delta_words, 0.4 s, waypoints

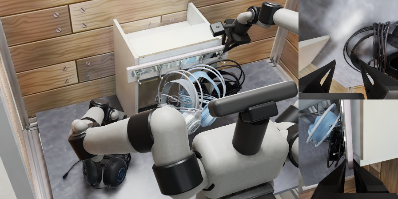R 277 861 1130, -33 93 15, -28 -24 93, 19. L -133 1145 959, 4 98 17, -38 17 -91, 66. Camera 1235, 0 71 71, 100 0 0

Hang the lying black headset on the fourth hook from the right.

R right 0 tipaway 0 close 10 L down 6 away 11 tipaway 1 ccw 1 open 1
